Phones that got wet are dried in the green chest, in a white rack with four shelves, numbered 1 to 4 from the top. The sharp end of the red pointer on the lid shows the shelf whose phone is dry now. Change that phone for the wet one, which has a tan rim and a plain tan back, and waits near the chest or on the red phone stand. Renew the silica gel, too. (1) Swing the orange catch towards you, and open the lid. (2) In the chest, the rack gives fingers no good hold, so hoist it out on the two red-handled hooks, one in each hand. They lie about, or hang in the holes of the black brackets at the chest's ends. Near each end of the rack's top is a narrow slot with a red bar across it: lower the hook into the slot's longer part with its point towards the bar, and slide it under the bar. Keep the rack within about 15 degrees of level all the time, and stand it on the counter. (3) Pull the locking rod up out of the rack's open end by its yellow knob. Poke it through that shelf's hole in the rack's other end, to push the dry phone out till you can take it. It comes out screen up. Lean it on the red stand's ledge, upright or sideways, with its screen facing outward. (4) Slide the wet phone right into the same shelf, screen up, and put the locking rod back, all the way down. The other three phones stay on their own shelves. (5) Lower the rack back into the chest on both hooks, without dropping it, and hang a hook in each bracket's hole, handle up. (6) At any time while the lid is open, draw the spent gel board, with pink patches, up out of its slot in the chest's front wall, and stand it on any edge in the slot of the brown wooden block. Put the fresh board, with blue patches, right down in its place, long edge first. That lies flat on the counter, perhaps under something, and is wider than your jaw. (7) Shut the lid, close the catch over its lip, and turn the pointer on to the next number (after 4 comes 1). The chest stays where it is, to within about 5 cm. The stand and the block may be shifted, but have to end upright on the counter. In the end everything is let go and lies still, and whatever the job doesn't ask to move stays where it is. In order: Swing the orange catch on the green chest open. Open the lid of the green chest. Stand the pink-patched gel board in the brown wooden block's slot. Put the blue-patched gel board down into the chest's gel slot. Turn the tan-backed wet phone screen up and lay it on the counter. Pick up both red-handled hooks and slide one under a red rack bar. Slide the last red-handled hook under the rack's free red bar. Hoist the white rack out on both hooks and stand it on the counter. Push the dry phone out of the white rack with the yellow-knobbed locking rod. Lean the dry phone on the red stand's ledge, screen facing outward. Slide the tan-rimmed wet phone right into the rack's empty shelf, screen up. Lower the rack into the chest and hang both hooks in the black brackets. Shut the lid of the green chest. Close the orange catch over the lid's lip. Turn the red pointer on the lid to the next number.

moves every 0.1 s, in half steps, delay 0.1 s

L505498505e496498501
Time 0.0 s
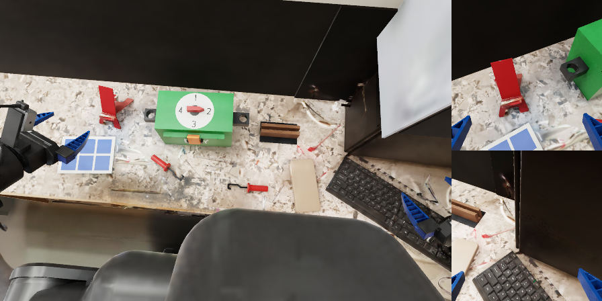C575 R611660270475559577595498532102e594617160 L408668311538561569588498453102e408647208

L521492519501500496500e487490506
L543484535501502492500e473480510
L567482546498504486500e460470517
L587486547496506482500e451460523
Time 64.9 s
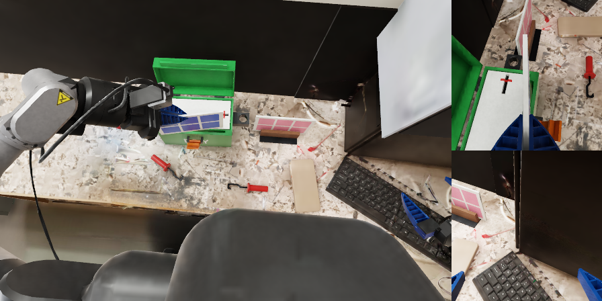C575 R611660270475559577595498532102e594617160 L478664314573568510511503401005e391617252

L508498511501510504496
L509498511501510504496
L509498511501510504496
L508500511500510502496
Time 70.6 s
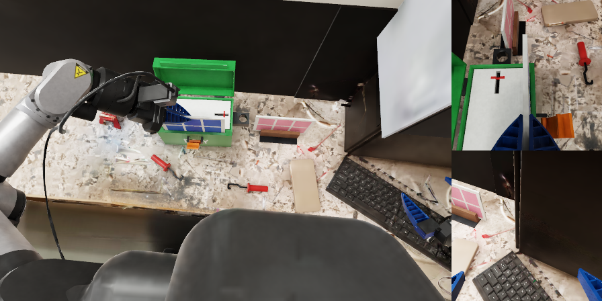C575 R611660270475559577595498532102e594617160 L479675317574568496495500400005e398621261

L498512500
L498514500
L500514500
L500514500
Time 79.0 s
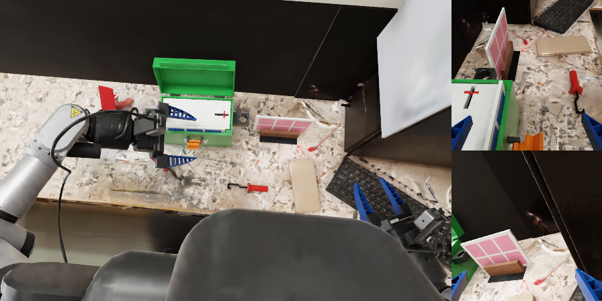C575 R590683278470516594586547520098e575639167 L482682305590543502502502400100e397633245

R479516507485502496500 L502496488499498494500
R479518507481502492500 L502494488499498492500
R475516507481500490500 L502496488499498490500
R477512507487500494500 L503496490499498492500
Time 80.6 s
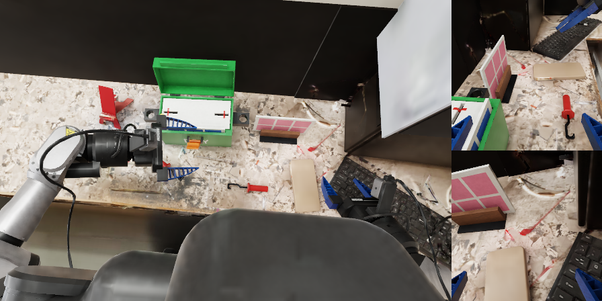C575 R577697281480562576595530500098e589629165 L484679298596526507507501400100e398638234

R487502512491498493500 L501498492
R483504510489498495500 L501496492499498494500
R480516505483498490500 L503492490499498492500
R473512510480496488500 L502494486499498492500
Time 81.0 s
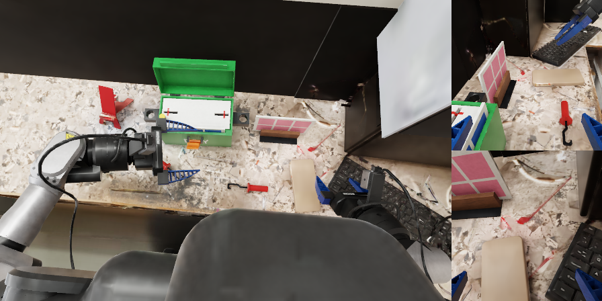C575 R575699282484572568597523498098e585636169 L484678297597522508508501400100e398640232

R479506509489496495500 L501496492
R481504511491496495500 L503496492499500494500
R482514502485496492500 L503494492499500494500
R477510507485496492500 L503496490499498494500
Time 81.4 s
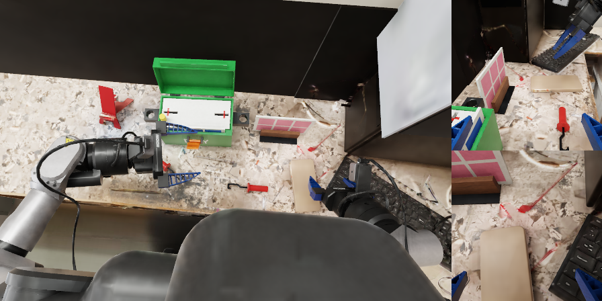C575 R572702282488580559599517498098e583642175 L485677295598518509509500400100e399641230

R481508509487496494500 L501496492501498494500
R481508507489496495500 L501496490499498494500
R484510504489496493500 L501498492499498494500
R484510504489496493500 L503496492
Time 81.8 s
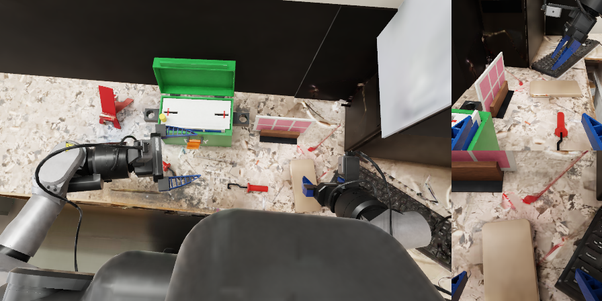C575 R569705282491586551599511498098e583647183 L485676293598515510510500401100e400642228

R485508506491498495500 L501496494499500496500
R486506504492498497500e527502535 L501496494499500496500
R486506502492498497500e535496534 L501498496499498496500
R494506503493496495500 L501498496
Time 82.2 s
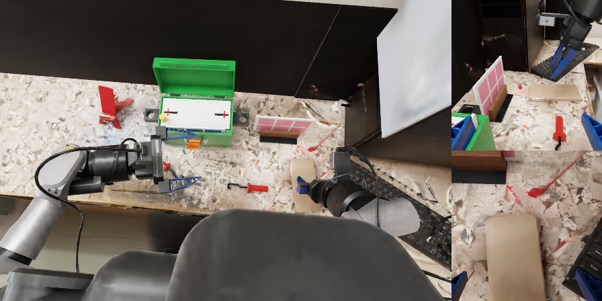C575 R566706283493589544600508498098e585649190 L486676292599512510511500401100e400642226

R492506503494496497500 L499498496499500496500
R494506501494498497500 L499498496
R494504501496498497500e530492528 L501498496
R492504501496498497500e538488529 L501496496500500498500
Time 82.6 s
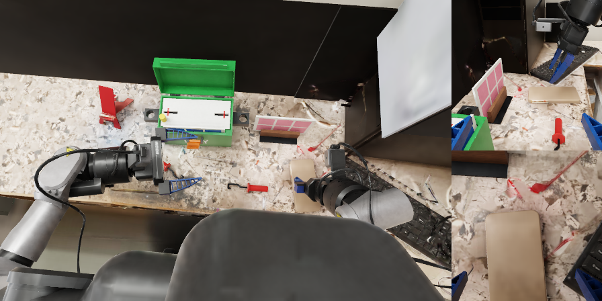C575 R565707283495591540600506500098e588649195 L486676291599510511511500401100e401643225

R496506503495496495500 L499498496499500496500
R494506503494498497500 L499498496
R494506501494498497500e524492531
R492504501e533486534 L502498498500498498500
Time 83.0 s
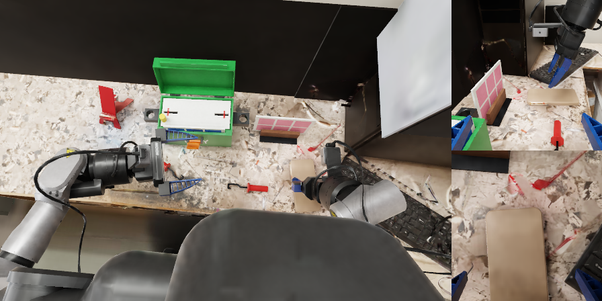C575 R564709283497593536600504500098e592648200 L486675291599509511511500401100e401643225

R496504501496496497500 L501498496
R494506501494498497500 L501498496499500496500
R494504503494498497500e521490538 L502496498
R492504503496498497500e529484539 L502498498
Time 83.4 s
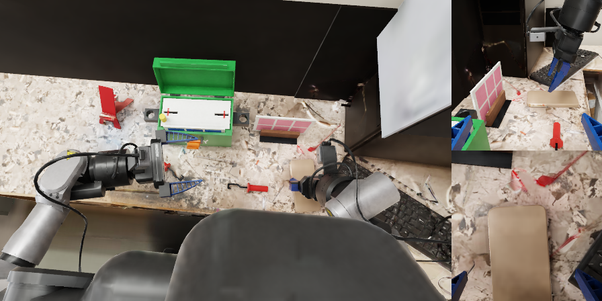C575 R562710283498594533600502501098e596647205 L486675290599508511511500401100e401644224

hold
hold
hold
hold
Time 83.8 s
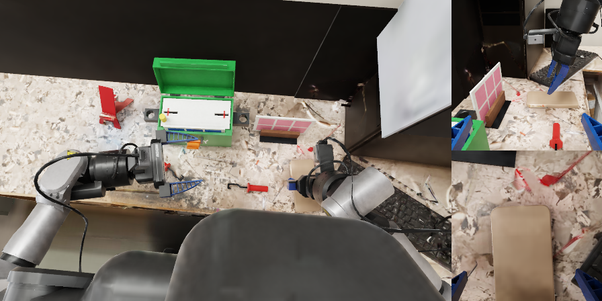C575 R562710283499595531600501502098e599645209 L486675290599507511511500401100e401644224

R503512504
R501522506500498500500
R501526506e516488516
R499524506500496500500e521484519
R503520506
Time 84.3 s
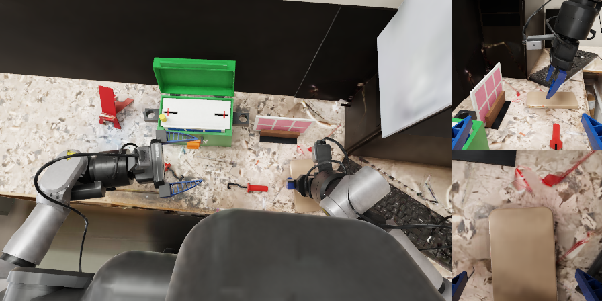C575 R562714284498595532600501503098e600644210 L486675290599507511511500401100e401644224

R499518504
R499514504500498500500
R499512504e514488516
R499512504e516486518
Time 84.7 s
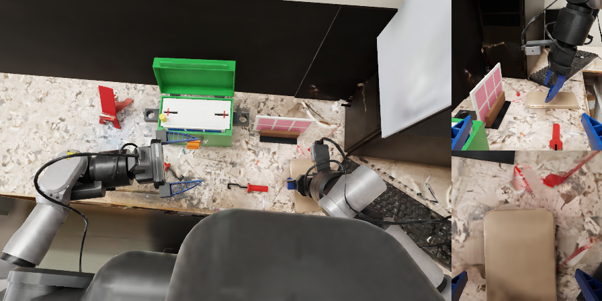C575 R562717285498595531600500505098e601643212 L486675290599507511511500401100e401644224

R503512504
R499512504
R499512504
R498510502
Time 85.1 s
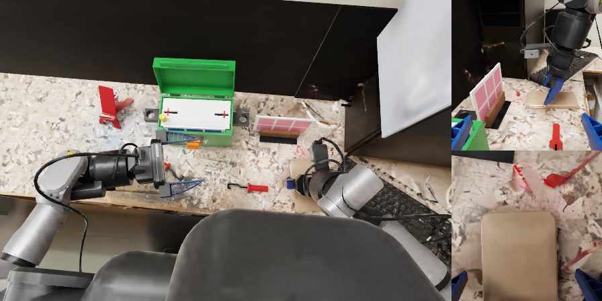C575 R562720286499595531600500505098e603642214 L486675290599507511511500401100e401644224

R498508502e510490513
R498508502e512488517
R500506502
R498506502
